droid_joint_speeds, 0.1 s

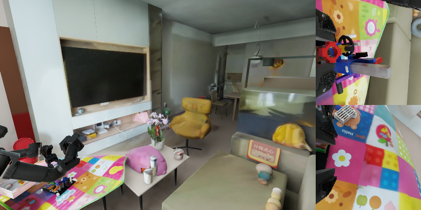R joints -55 -26 43 -89 -126 60 -68, 515 -18 238, 35 38 -86, 27 -92 -30, 46. L joints -34 40 -46 -87 21 8 -68, 419 42 149, -12 -86 -50, -99 13 2, 40. Camera -243 -1218 1021, 89 39 -24, 41 -91 0

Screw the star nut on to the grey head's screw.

[0.00, 0.00, 0.00, 0.00, 0.00, 0.00, 0.00, 0.44, -0.01, -0.08, -0.02, 0.10, 0.01, 0.01, -0.01, 1.00]
